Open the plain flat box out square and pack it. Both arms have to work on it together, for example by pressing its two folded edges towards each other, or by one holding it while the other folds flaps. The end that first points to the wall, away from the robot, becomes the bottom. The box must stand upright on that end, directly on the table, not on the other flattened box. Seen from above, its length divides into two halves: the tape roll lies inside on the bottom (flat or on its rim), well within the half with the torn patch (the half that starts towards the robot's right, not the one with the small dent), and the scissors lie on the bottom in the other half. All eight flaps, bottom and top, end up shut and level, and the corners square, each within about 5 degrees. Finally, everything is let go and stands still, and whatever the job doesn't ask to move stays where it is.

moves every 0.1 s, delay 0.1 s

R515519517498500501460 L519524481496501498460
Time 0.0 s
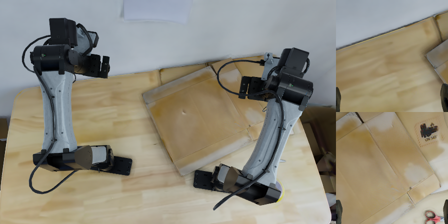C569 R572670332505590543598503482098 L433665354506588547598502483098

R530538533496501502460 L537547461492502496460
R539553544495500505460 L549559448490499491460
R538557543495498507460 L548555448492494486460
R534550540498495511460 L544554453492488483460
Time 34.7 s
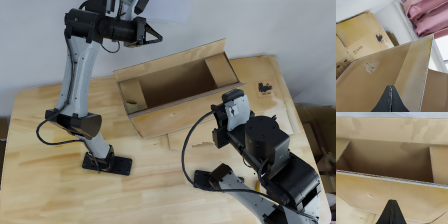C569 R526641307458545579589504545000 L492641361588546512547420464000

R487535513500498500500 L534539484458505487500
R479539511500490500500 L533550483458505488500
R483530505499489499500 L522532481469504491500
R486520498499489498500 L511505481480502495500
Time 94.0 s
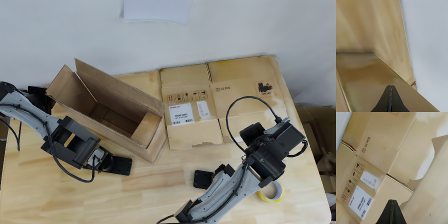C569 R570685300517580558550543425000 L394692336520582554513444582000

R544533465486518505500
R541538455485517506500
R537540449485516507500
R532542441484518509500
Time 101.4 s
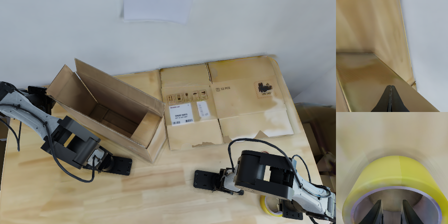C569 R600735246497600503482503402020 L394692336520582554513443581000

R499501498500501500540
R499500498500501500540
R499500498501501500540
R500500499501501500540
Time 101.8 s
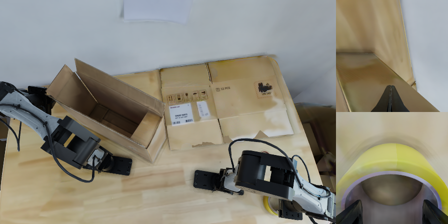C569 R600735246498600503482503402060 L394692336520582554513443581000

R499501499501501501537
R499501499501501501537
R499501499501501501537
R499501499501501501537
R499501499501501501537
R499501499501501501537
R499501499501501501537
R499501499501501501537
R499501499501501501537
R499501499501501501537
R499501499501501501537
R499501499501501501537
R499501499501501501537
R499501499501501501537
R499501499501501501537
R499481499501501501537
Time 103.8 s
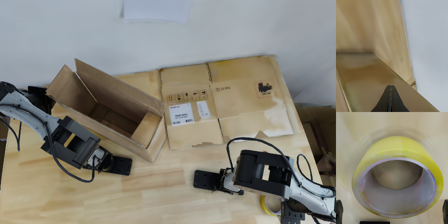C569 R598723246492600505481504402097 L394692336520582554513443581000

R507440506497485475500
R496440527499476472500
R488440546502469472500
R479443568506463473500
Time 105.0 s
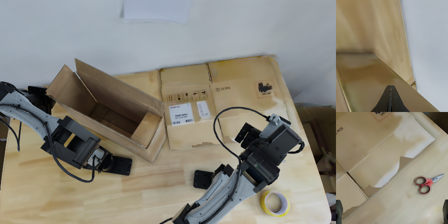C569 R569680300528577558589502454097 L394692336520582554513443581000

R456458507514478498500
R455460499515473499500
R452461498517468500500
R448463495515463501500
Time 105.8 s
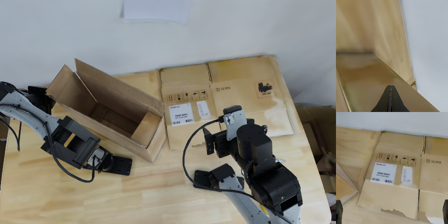C569 R530661301462561569588503547097 L394692336520582554513443581000

R440473484501463503500
R439474477500460503500
R436475468499453503500
R456481473500465503500
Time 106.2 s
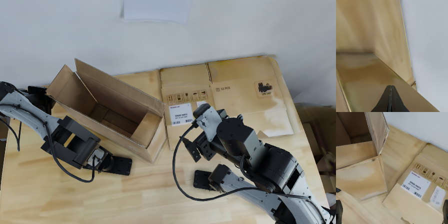C569 R511656298439563548564503577097 L394692336520582554513443581000

R475484480501477504500
R491486485502488505500
R496484489502493506500
R498485491502495505500
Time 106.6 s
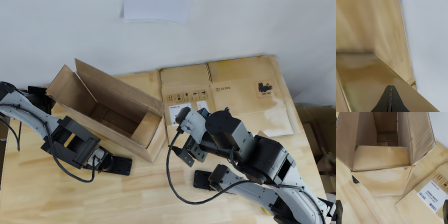C569 R505656295433564537551503586097 L394692336520582554513443581000

R498485492502496505500
R499488494501497504500
R500493496500499503500
R501496498
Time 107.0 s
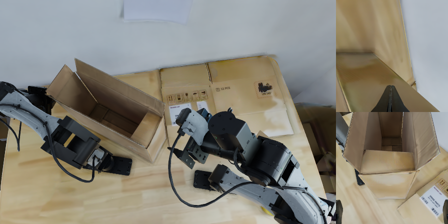C569 R505653293429561535547504588097 L394692336520582554513443581000

R501498499
hold
hold
hold
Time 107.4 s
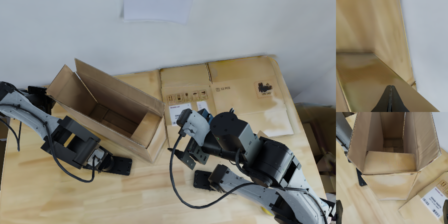C569 R505652293429561535547504588097 L394692336520582554513443581000

hold
R524506509501517500460
R548513517501534501460
R569523524498548499460
R581531529494556496460
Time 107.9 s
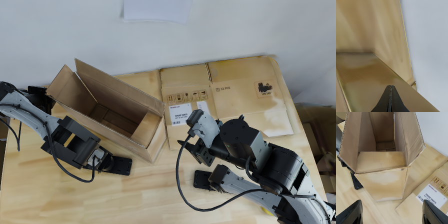C569 R516652293435557550564505577047 L394692336520582554513443581000

R580535530489558492460
R577536523486555491472
R569537513485549494489
R560538505486541497500
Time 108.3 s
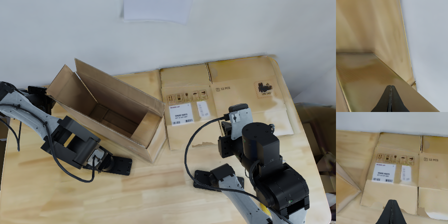C569 R545660301490566575599505509000 L394692336520582554513443581000

R551540501490536500500
R549541498493536501500
R551543494495538501500
R557545489495542502500
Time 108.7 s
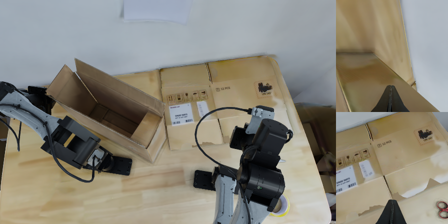C569 R562670302520569569594505467000 L394692336520582554513443581000

R559548479494540503500
R556550472493537504500
R547551464491531508500
R539552461490525512500
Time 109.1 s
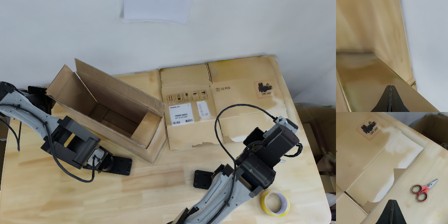C569 R581683293549572548566505425000 L394692336520582554513443581000

R535554454488525519500
R533557450487525526500
R527557444489528530500
R521555440492532531500
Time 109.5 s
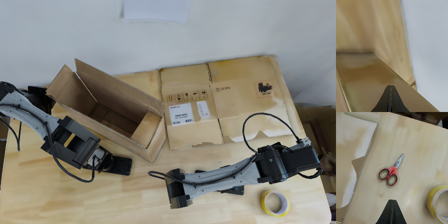C569 R594696275545587521533506406000 L394692336520582554513443581000

R513551437495536530500
R509548434497540529500
R505544432498543527500
R504539432499545526500
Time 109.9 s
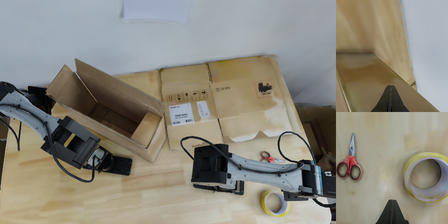C569 R598712256517598507489509401000 L394692336520582554513443581000

R502522453498532516500
R500510475497518508500
R497501490497507502500
R498500493498504502500
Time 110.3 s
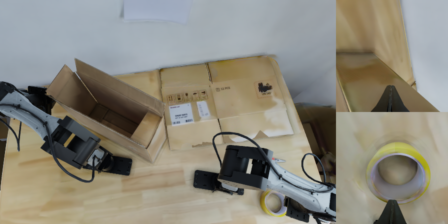C569 R599717246506600504464505407000 L394692336520582554513443581000

R497501494498503502500
R498501495498502502500
R497502496498502502500
R498502497
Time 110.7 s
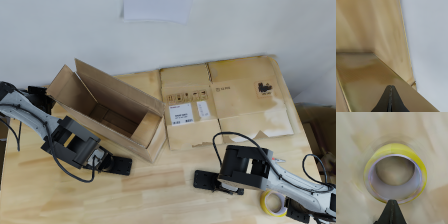C569 R599717245505600502462504408000 L394692336520582554513443581000

R498502498
R499502499
hold
hold
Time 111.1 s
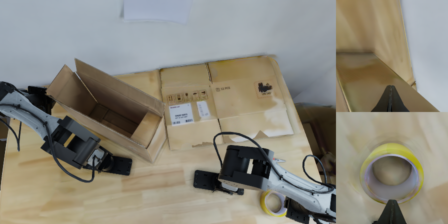C569 R599718245504600501461503408000 L394692336520582554513443581000

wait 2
R498512501501500503500
R497524501502500505500
R495534501503500506500
R490537503504500508500
R489529504503500506500
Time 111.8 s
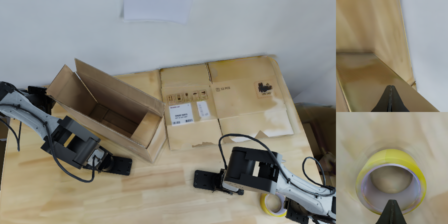C569 R600725244501600502460503408000 L394692336520582554513443581000

R491524504502499504500
R492522504502499503500
R491522505502499503500
R490520505502499504500
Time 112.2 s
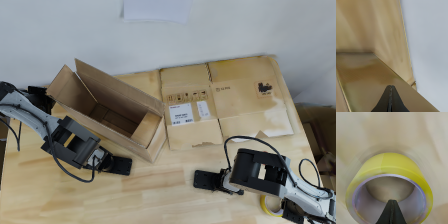C569 R600731244501600502460502408000 L394692336520582554513443581000

R490518505502499503500
R491514505502499503500
R491510505502499503500
R492507504502499503500
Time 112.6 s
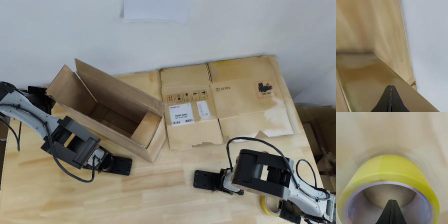C569 R600733244500600503460502408000 L394692336520582554513443581000

R492507504502499503540
R492507504501499502540
R493506505501499502540
R494505504501499502540
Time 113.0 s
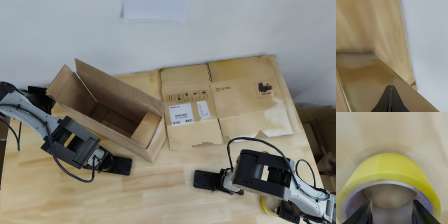C569 R598734244498600503460502408048 L394692336520582554513443581000

R497502502501499501540
R498502502501499500536
R498502502501499500536
R498502502501499501536
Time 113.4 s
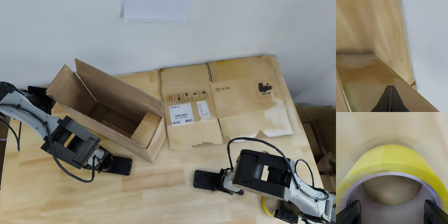C569 R598734244498600503460502408061 L394692336520582554513443581000

R498502502501499500536
R498502502501500500536
R498502502501500501536
R498502502500500501536
R498502501500500501536
R498502502501500501536
R498499502501500501536
R498496502501500501536
R499493502501500500536
R500491501500500500536
R500491501500500500536
R502491500500500499536
R503492500500500499535
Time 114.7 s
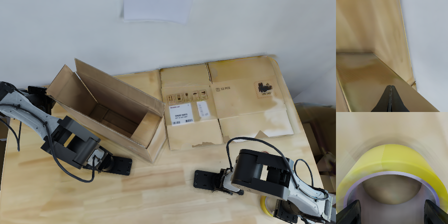C569 R597734245497600504460502408062 L394692336520582554513443581000

R503492500500500499535
R503492500500500499535
R504492500500500499535
R505493499500500498535
R506494498499500497534
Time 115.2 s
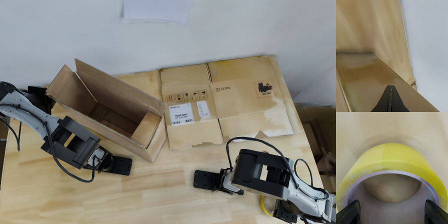C569 R596733245496600504460502408063 L394692336520582554513443581000

R506495498499500497534
R505496498499500498534
R504497499499500498533
R502499499500500499532
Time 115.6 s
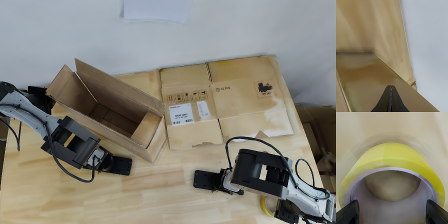C569 R598731244498600503460502408093 L394692336520582554513443581000

R498504501501500501505
R499504501
R499504502
R498504502
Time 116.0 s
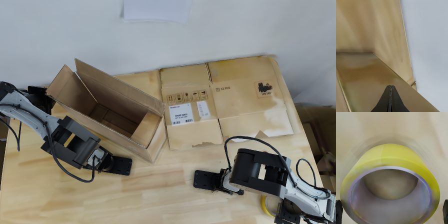C569 R598731244499600503460502408097 L394692336520582554513443581000

R498504502
R497504502
R497503502
R497502501
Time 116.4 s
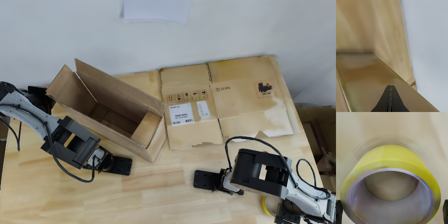C569 R598732244498600503460502408097 L394692336520582554513443581000

R498502501
R498502501
R498501501
hold
hold
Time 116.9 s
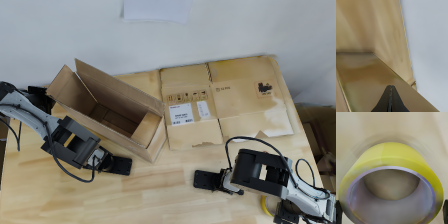C569 R597732245497600504460502408097 L394692336520582554513443581000

hold
R500488500
R500476500
R509476500501504502460
R523479498501507501460
